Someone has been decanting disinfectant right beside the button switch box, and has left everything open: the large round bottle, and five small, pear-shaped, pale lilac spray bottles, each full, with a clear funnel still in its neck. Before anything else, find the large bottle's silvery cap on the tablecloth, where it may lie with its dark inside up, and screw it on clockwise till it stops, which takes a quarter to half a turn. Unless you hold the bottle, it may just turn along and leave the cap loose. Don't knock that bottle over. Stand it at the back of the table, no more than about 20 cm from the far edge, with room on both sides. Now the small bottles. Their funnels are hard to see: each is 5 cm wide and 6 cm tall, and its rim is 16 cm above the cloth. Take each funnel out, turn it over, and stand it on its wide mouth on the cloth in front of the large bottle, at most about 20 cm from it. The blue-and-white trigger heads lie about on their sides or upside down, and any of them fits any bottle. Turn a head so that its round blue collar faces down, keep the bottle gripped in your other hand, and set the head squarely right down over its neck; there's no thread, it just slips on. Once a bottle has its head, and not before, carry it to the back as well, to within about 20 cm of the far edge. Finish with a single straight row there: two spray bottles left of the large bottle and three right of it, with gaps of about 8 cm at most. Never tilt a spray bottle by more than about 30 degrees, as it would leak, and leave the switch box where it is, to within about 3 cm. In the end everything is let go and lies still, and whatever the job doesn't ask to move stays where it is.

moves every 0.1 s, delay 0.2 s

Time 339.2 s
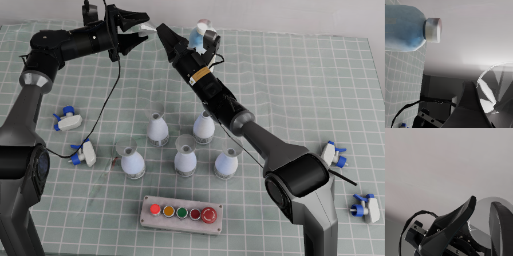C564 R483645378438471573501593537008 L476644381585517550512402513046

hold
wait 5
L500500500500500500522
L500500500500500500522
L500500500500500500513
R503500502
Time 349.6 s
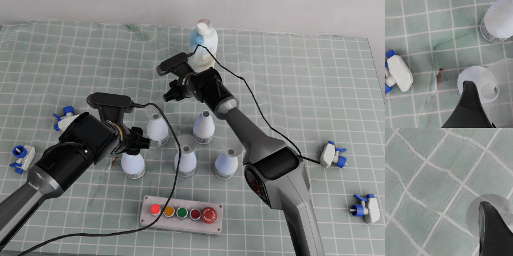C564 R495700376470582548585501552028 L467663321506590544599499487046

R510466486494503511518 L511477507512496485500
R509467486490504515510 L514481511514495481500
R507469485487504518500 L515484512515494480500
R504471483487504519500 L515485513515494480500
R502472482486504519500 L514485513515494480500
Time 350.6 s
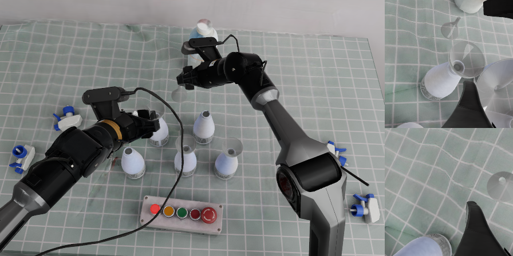C564 R500676367442574535581547536046 L479654331536561571590456491046

R501472484487503520500 L510481514515497478500
R501471484487503520500 L508481514514498478500
R500471484487503520500 L508483515513498478500
R501471484487503520500 L506485516513500479500
R501471484486503520500 L506487516512501478500
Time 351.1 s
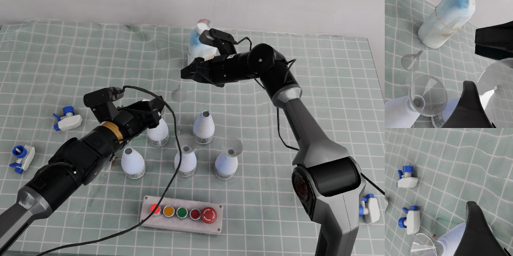C564 R501666363427563529569569524046 L483649336547537580576436486046

R501470484486504520500 L505487516511503478500
R501470484486504520500 L505486515512503479500
R501469485486504520500 L503485515511504479500
R501469485486503521500 L502485515511504480500
R500470485486503521500 L500485515511505479500
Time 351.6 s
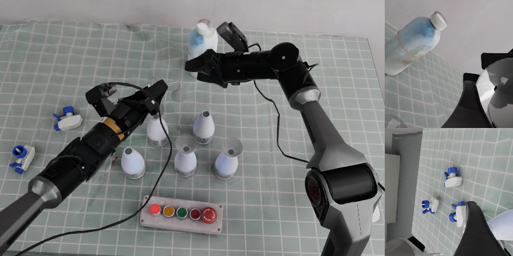C564 R502656358415546525550587508046 L485645344555510583553419475046

R500470485486503521500 L500485514511505479500
R499469486486503521500 L500486513511505481500
R499469486486502521500 L500486511510505482500
R492474490488502518500 L499487507507504488500
R486479492490502515500 L499488503505502493500
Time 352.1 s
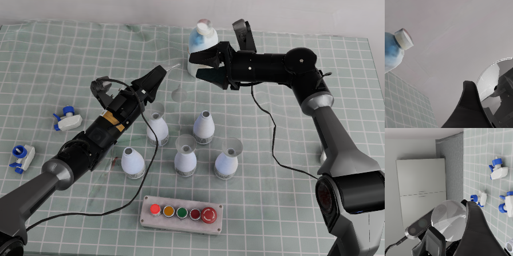C564 R502644354406524525522597490046 L485642350559484579526411463046

R481488496493501510500 L499490501503501497500
R479494499496501506500 L500492500
R481498501497500504500 L500493500
R485499503498501503500 L501493500
R488499503498501503500 L501494499
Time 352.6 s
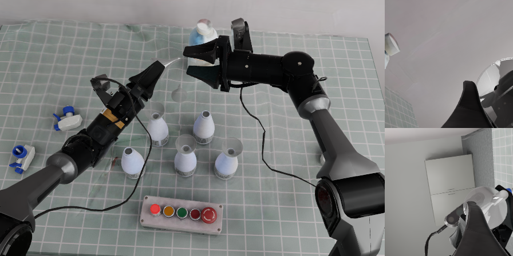C564 R497641353404517524513598484046 L484640351559480578521410461046

R489498503 L501496499
R488498502 L500498499
R489498502 L500498499
R489499502
R490498502
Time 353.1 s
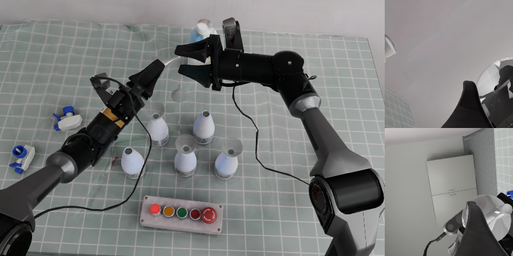C564 R493641354404517524513598484046 L485640351559479578521411460045

R493498502
R495498501
R496498501
R497498500
R497497500
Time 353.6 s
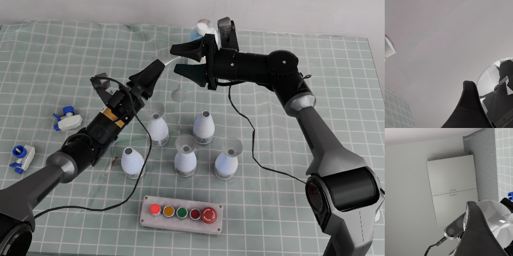C564 R492642355404517525513598483046 L485640351559479578521411460045

R497497500
R497498500499500501460
R498499500499500501460
R499500500500500500474
R500500500500500500493
hold
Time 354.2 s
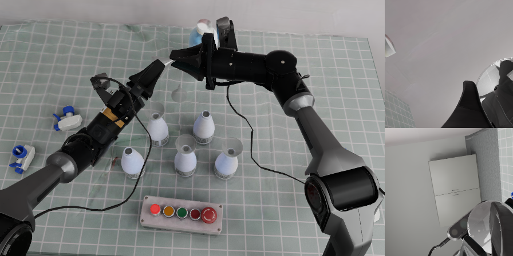C564 R491641355404515525511598482009 L485640351559479578521411460045

hold
hold
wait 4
L500499500500500500523
L500499500500500500523
L500500500500500500513
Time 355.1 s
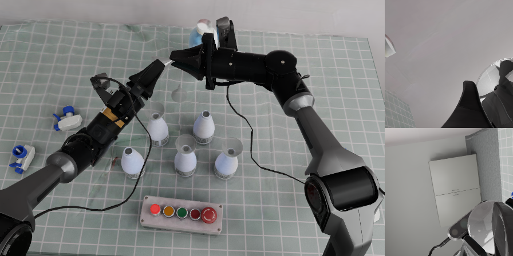C564 R491641355404515525511598482009 L485639351559479578521411460060

hold
L501502501
L501502501
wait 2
L498503497
L496504494
L492506488
L488507483
R501504502502500497500 L486506480
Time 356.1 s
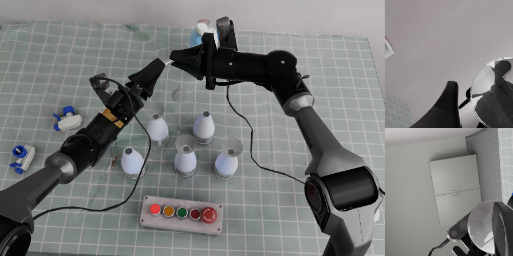C564 R491641355404515525511598482009 L484639350559479578521411460067

R503509503504500494500 L487506479
R506517508508500488500 L493510477502500505500
R509523512512501483500 L499514475504499510500
R511527515514502480500 L505517476506498514500
R513529516515502479500 L507517477506497516500
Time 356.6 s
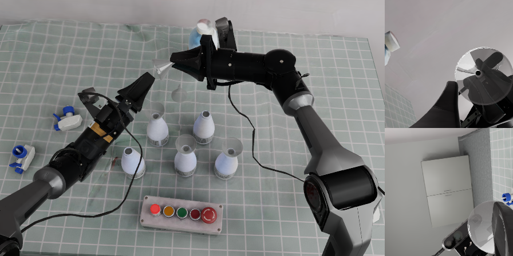C564 R491645356406523524521597488009 L479642342559480578525412459067

R513529517515501478500 L510516478507498516500
R513528517515501478500 L510516480507498516500
R513528517515501478500 L510518481506498516500
R513527517515501478500 L510518481506498516500
R512527517516500478500 L509517481506498516500
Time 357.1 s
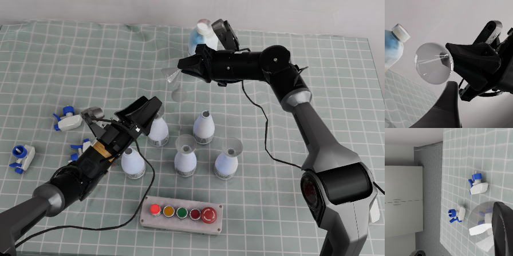C564 R497657361416545531548588503009 L483648334562485577543425451067

R512526517516500479500 L509518482506497516500
R512526517516500479500 L508519482506498517500
R512526517515500479500 L508519482505498517500
R512527517515500478500 L508519482505498517500
R512528517515500478500 L508520482505498517500
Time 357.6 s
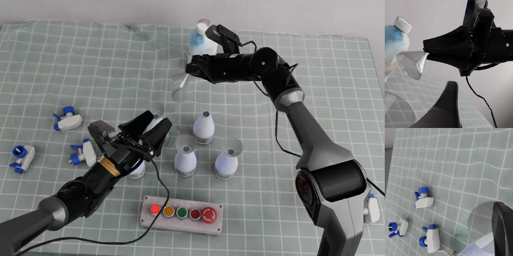C564 R502667367431561540571568518009 L486654326563490577559442444067

R513528517515500478500 L507520482505498517500
R513529517515500478500 L507520483505499517500
R514529517515499478500 L507520483505499517500
R514529517514499479500 L507521484505499517500
R514530518514499479500 L506521485505499517500
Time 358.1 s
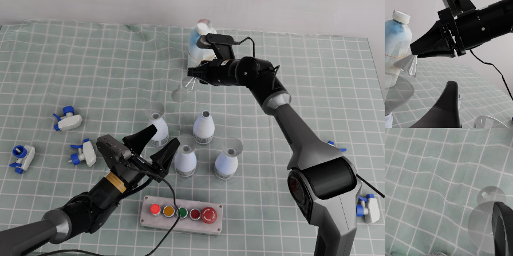C564 R506678373451571551587540529009 L490660320564496577570462440067

R514530518515499480500 L506521486505499517500
R513531517514499481500 L505521489504499516500
R511529514512498484500 L505521491504499515500
R509525512510498487500 L503519493503499512500
R506516508507499492500 L502515495501499509500
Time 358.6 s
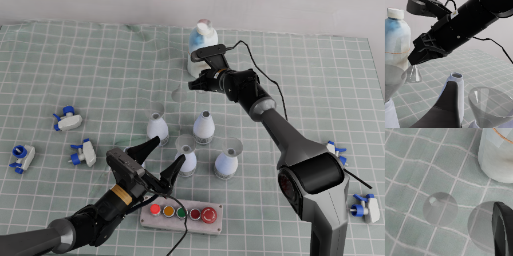C564 R512692379471573562593507536009 L493666315564502577576484437067

R503513505504499496500 L501513497501499507500
R500511502 L501513497500499507500
R499511501 L502514498500500507500
R500511501 L502512498500500506500
R500510501 L502512498500500505500
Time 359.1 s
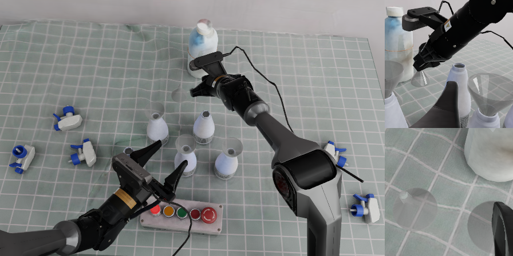C564 R514698380474572564593501537009 L493668314563504578578492438067

R500509501 L502511498500500505500
R500509501 L501510498500500505500
R500509501 L501509498500500505500
R500506501 L501508498500500503500
R501503501 L501508498
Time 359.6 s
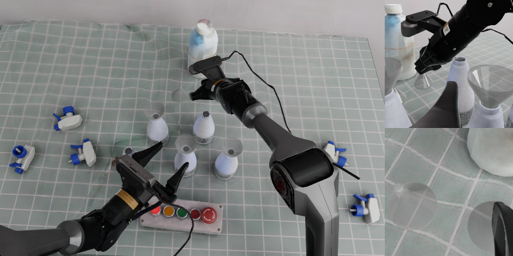C564 R513702381474572564593501537009 L494670314563506578578498437067

L500507499
L500506498
L500506498
L500505498
L499504499
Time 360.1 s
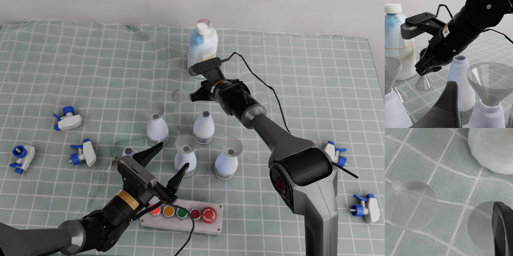C564 R513702381474572564593501537009 L494671314563506578578499437067

L499503499
hold
hold
hold
hold
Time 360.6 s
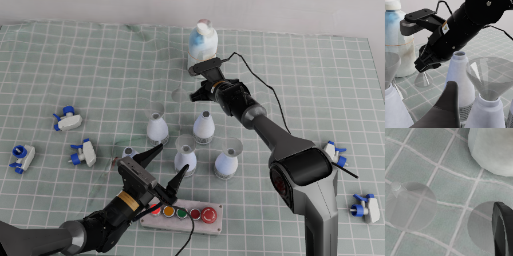C564 R513702381474571565593500537009 L494672313562507578578499437067

L505501508
L510502514500499500500
L512501518
L510498516
L508497514
L506496513
L506497512
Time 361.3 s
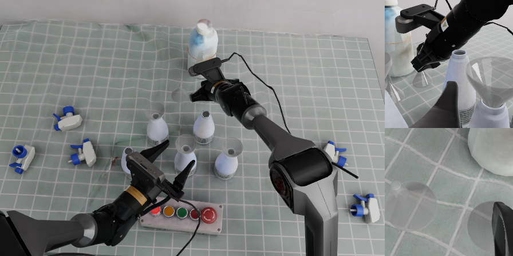C564 R513702381474571565593500537009 L498674318562508578578499438067

L506497512
L505498510
L505499509
L506499509
L505499508
